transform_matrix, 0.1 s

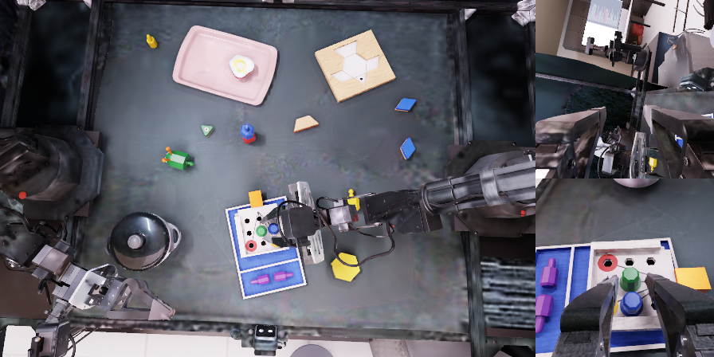R -106 7 45, -18 85 -50, 98 21 0, 25. L -231 149 213, -42 -90 -9, -17 17 -97, 40. Camera -104 4 708, 15 1 -99, 4 -100 0
right matrix: -0.104 0.977 -0.184 -0.106 0.491 0.212 0.845 0.007 0.865 -0.003 -0.502 0.045; gripper: 0.025
left matrix: -0.890 -0.170 -0.422 -0.231 0.395 0.173 -0.902 0.149 0.227 -0.970 -0.087 0.213; gripper: 0.040

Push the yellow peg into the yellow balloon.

right matrix: -0.111 0.976 -0.188 -0.104 0.483 0.219 0.848 -0.003 0.869 0.003 -0.495 0.067; gripper: 0.024
left matrix: -0.909 -0.180 -0.376 -0.199 0.340 0.201 -0.919 0.135 0.241 -0.963 -0.122 0.212; gripper: 0.041
